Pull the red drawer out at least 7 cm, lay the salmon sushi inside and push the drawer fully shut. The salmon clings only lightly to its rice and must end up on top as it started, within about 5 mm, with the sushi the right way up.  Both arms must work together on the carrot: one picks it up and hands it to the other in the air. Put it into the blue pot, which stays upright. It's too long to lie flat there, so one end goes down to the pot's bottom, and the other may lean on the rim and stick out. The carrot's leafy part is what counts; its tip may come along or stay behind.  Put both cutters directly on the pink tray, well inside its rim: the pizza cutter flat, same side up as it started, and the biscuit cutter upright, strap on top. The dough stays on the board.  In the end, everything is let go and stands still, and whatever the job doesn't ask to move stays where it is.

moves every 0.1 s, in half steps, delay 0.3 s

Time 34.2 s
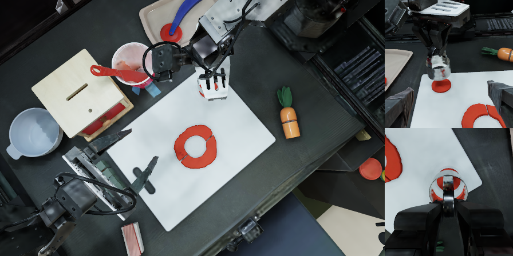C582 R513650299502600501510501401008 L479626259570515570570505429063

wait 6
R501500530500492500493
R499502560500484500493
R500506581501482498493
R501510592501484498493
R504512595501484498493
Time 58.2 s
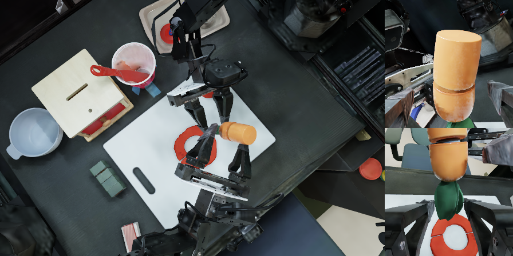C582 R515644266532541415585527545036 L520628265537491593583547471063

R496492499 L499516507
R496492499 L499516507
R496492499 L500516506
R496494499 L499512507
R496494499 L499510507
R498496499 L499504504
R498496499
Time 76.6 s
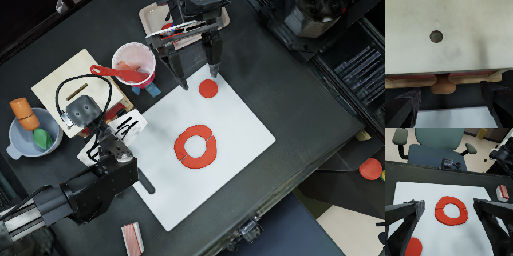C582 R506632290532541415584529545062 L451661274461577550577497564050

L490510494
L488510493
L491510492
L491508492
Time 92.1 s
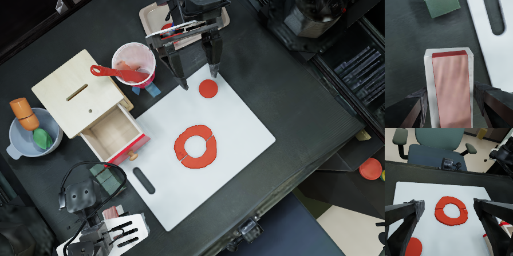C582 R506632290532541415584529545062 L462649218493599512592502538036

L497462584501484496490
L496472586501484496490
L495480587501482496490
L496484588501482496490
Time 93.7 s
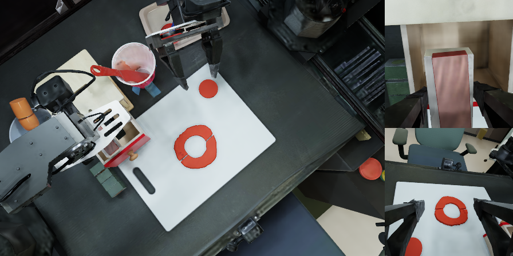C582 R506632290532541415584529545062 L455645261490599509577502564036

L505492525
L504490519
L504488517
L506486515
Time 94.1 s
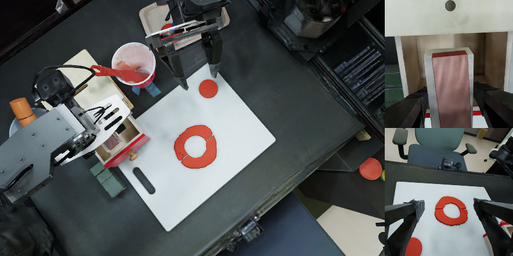C582 R506632290532541415584529545062 L455646264490599509577502564036

L504486514
L502490510
L504490508
L504490508
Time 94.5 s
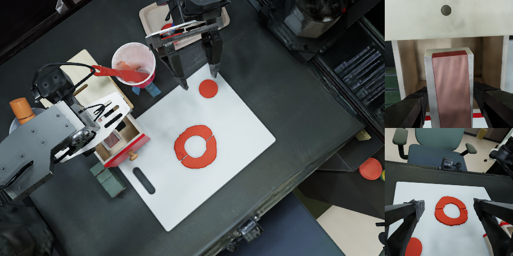C582 R506632290532541415584529545062 L455646265490599509577502564036

L504490508
L504490508
L504490508
L504490508
L504490508
L504490508
L504490508
L503492505
L500494503
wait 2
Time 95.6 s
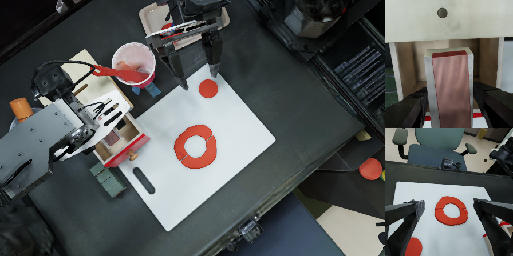C582 R506632290532541415584529545062 L456645266491599510577501564036

L502496501
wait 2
L500514500
L500530500
L497546497
L492558494
L491562492
L492564494
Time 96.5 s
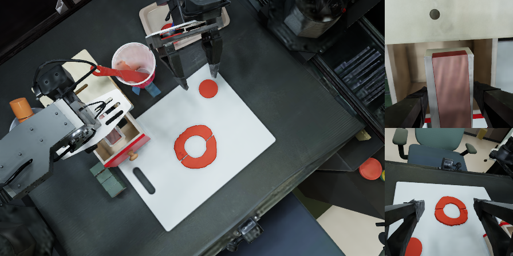C582 R506632290532541415584529545062 L457646267493599512577498563036

L490568494
L487566494
L485558496
L487548494
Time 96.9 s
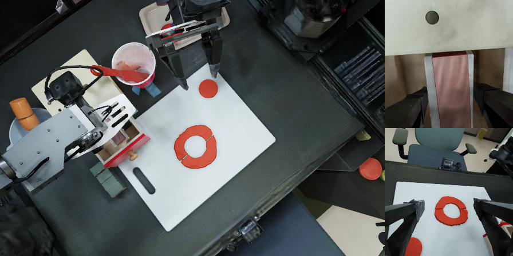C582 R506632290532541415584529545062 L457655267493599512578498563036

L488540493
L489536491
L489532491
L489530491
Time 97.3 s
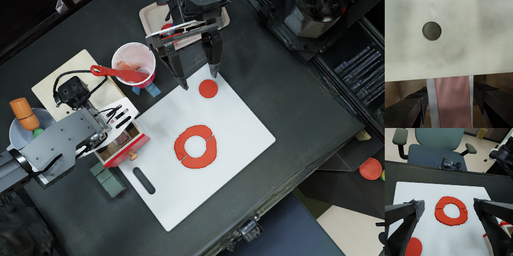C582 R506632290532541415584529545062 L456663268493599512578498563036

L489530491
L491528492
L492528491
L492522491
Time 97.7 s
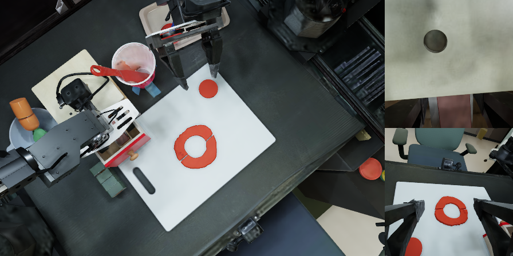C582 R506632290532541415584529545062 L456666268493599512577498563036

L492516491
L492514491
L493512489
L492512491
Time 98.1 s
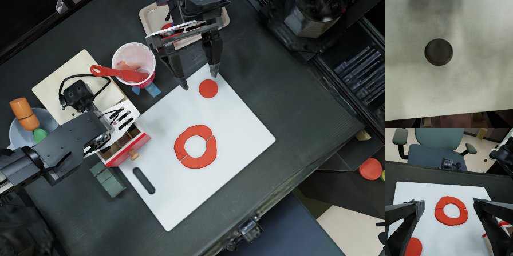C582 R506632290532541415584529545062 L456669268493599512577498563036

L493512489
L492512491
L492512491
L494510492
L494508492
L494508492
L494508492
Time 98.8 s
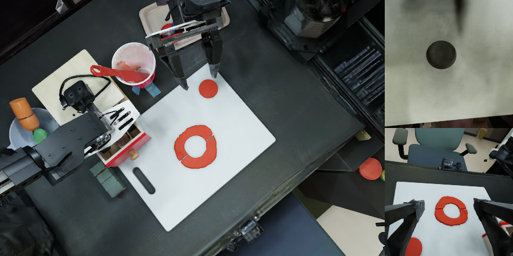C582 R506632290532541415584529545062 L455670268492599512577499564036

L494506492
L494506492
L495506493
L494506492
L494506492
L494506492
L494506492
L494506492497500503514
L495504493499500502507
L494506492499500502505
L495504493
L495504493
L495506493
L498486496
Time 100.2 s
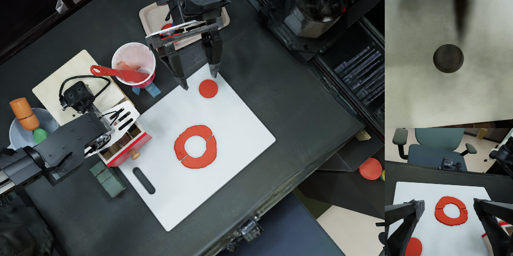C582 R506632290532541415584529545062 L455670267492599511577499564040

L498466499
L498422499
L503384500
L510372495
L512374489503500500500
L524416471515502510500
L537454456526502519500
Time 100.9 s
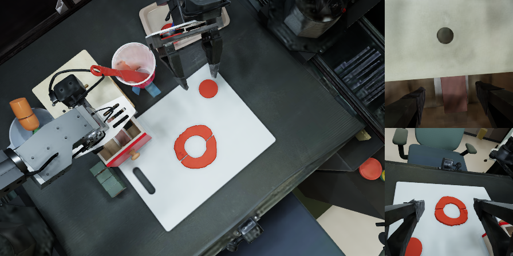C582 R506632290532541415584529545062 L455658267491599510577500564042

L548482443533504526500
L549490442535506527500
L531496463521506518500
L524508471520504517500
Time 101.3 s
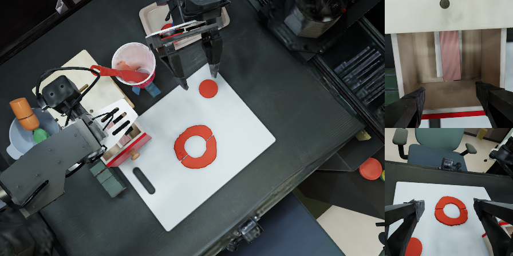C582 R506632290532541415584529545062 L458645262483597520576500565042

L519516477521498518500
L522518471523502519500
L522518474518504515500
L516518484515502513500
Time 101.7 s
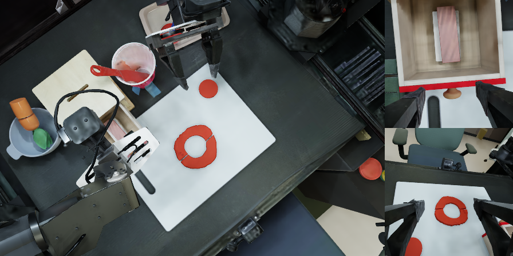C582 R506632290532541415584529545062 L464646256472590534576499565042

L509516489512500510500
L508514491511502509500
L508512491509502508500
L508512491509502508500
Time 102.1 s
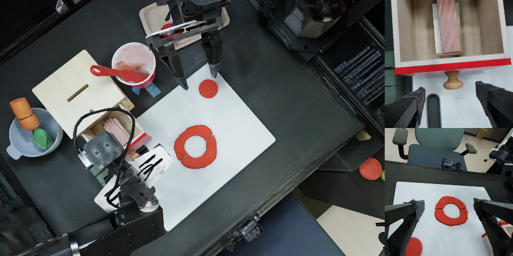C582 R506632290532541415584529545062 L467649252465583543577500564042

L508510491509500508500
L508508491508500506500
L505504494505500504500
L504500495
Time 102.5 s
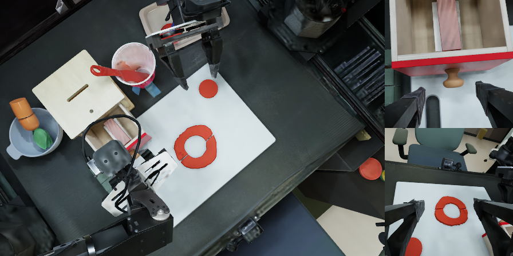C582 R506632290532541415584529545062 L468652251461579547577500564042

L503496497
L503496497
L501498496
L503496497
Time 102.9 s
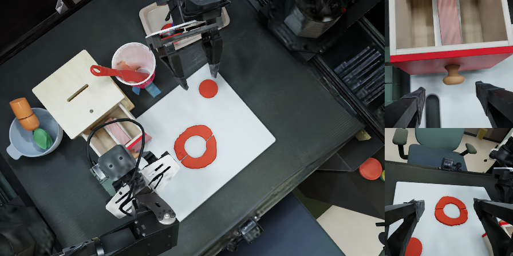C582 R506632290532541415584529545062 L468653250460578548577500564042

L503496497
L501498496
L501498496
hold
L501496498
L501498496
L501498496
L495526506502502501512
L488554514502502501512
L483566514503502503507
L462548533
L449526551
L457510542
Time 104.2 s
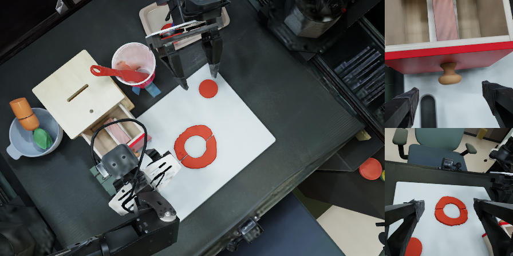C582 R506632290532541415584529545062 L469658251461578549578499563054

L454502545
L450496550
L459494539
L458494540
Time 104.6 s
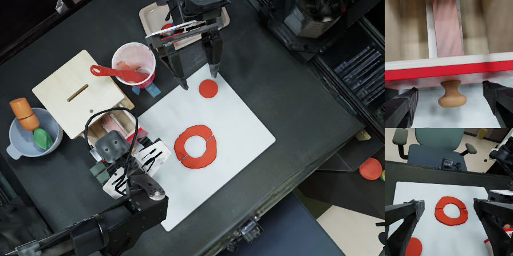C582 R506632290532541415584529545062 L463664258460577550577499564054

L461494537
L461496537
L468496525
L472494521
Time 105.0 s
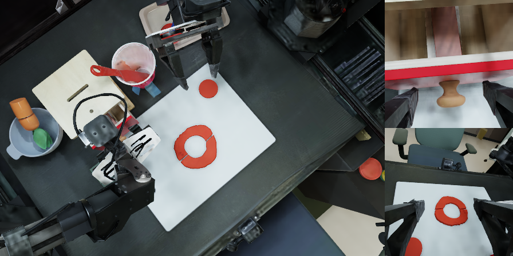C582 R506632290532541415584529545062 L457664266461577550577499563054

L476496516
L476494519
L477494518
L480494514
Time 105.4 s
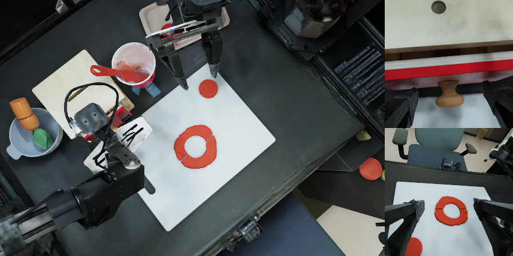C582 R506632290532541415584529545062 L453664271461577550577499563054

L480494512
L480494512
L478496513
L482494509
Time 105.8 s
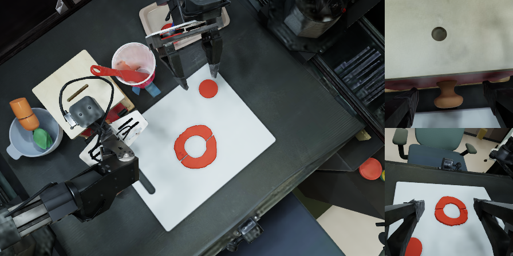C582 R506632290532541415584529545062 L451664274461577550577499563054

L486494504
L485494503
L485494503
L486494504
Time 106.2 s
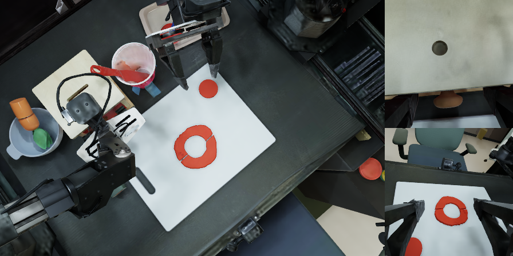C582 R506632290532541415584529545062 L449664275461577550578498563054

L486494504
L486494504
L486494504
L486494504
L486494504
L485496503
L486494504
L486494504
L486496504
L489496504
L489496504
L489498504
L489498504
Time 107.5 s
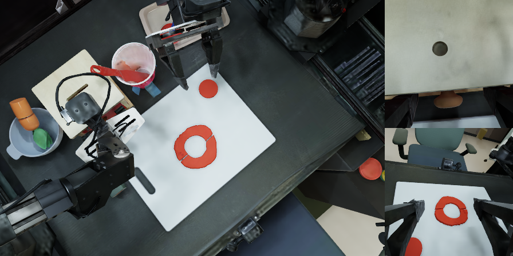C582 R506632290532541415584529545062 L449664275461577550578499563055

L490498502
L493498502
L493498502
L495498503
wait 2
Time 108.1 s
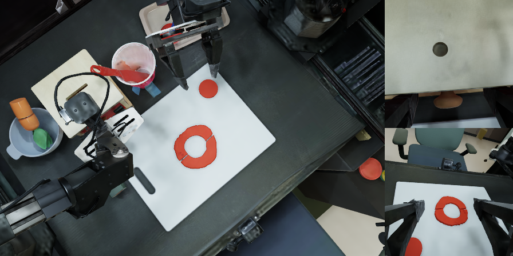C582 R506632290532541415584529545062 L448663275461577550578499563055

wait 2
L513480482
L529458462
L547442448
L566438440
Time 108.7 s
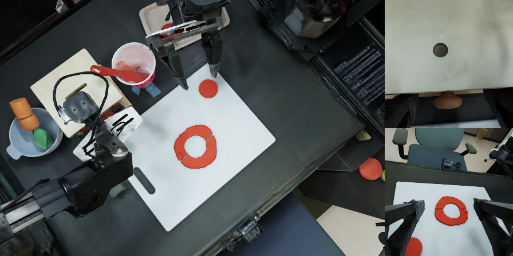C582 R506632290532541415584529545062 L447663275460577550578500563055

L554460454500504494500
L539480473500504494500
L526494488
L525496489500504494500
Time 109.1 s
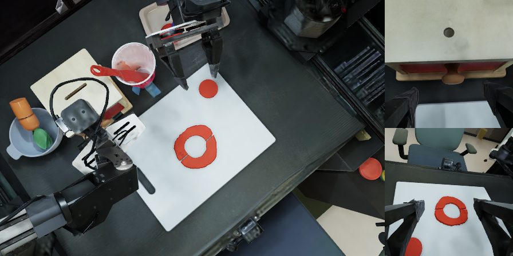C582 R506632290532541415584529545062 L451654269457576549576501565055

L525496489500504494500
L525498489
L525498489
L523498491
L523496491500504494500
L521498491
L519498493
L519498493
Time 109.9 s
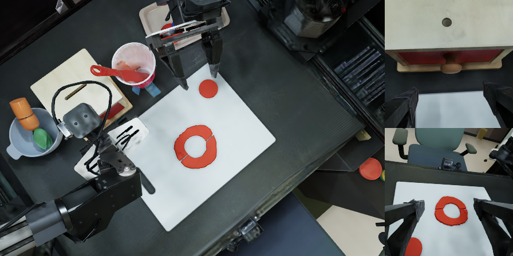C582 R506632290532541415584529545062 L452653268458576549576501565055

L518498491
L518498491
L518498491
L512500495
L507500498
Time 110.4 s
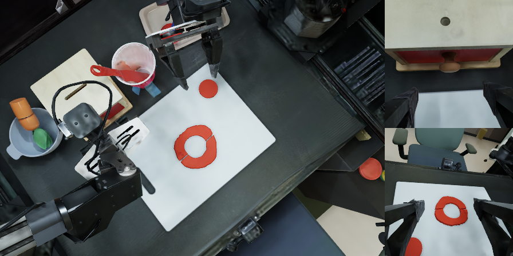C582 R506632290532541415584529545062 L453653267458577549576501565055

hold
hold
hold
hold
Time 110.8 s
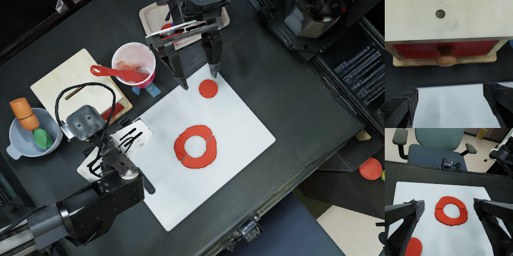C582 R506632290532541415584529545062 L455653267460577549577500564055

hold
hold
hold
hold
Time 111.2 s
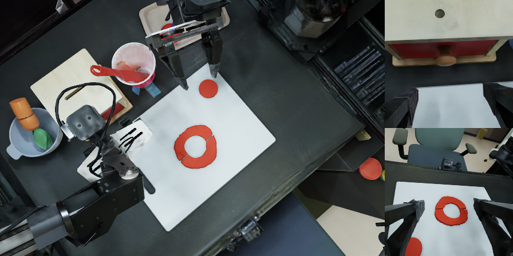C582 R506632290532541415584529545062 L455653267460577549577500563055

hold
hold
hold
hold
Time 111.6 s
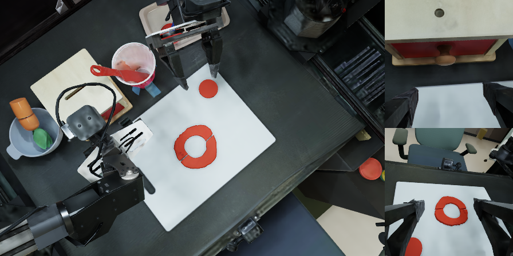C582 R506632290532541415584529545062 L455653267460577549577500563055

done
